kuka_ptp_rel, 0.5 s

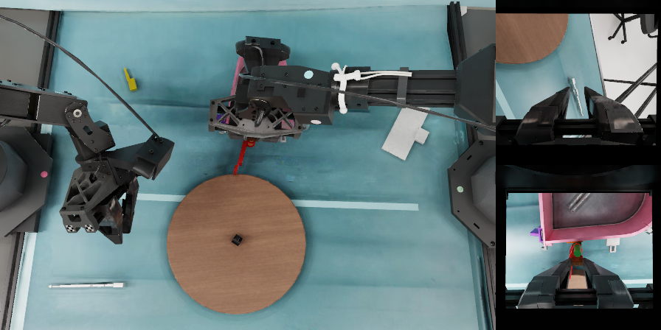R joints -9 30 -7 -2 67 84, 87 3 68, 4 2 -100, -5 -100 -2, 17. L joints 11 -15 52 -57 59 52, -102 203 128, -69 -24 -68, -73 24 64, 22. Camera -184 37 815, 27 -3 -96, 2 -100 4

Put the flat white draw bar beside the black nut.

R: GRIP(0.0)
L: PTP_REL {A1 -0.73, A2 1.00, A3 -1.07, A4 1.72, A5 1.70, A6 6.05}
L: GRIP(20.8)
